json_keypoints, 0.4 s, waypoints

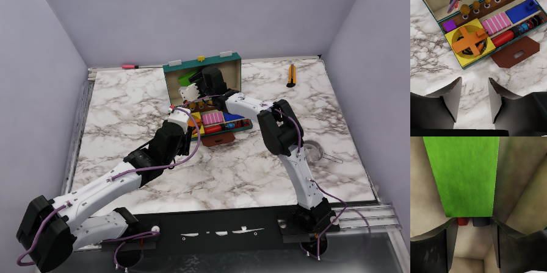R 599 15 113, 83 39 -40, 29 32 90, 51. L 279 110 149, 81 -29 -51, -34 -94 0, 42. Camera -127 40 890, 48 -1 -88, -5 -100 -2
{"right": {"points": [499.6, -31.9, 161.5, 588.4, 3.8, 80.8, 609.1, 26.4, 145.1]}, "left": {"points": [181.5, 144.8, 210.4, 268.0, 80.8, 148.8, 289.1, 139.2, 149.1]}}

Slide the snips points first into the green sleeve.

{"right": {"points": [499.3, -30.4, 158.0, 584.6, 4.4, 69.9, 609.8, 32.2, 147.5]}, "left": {"points": [181.5, 144.8, 210.4, 268.0, 80.9, 148.8, 289.1, 139.2, 149.0]}}
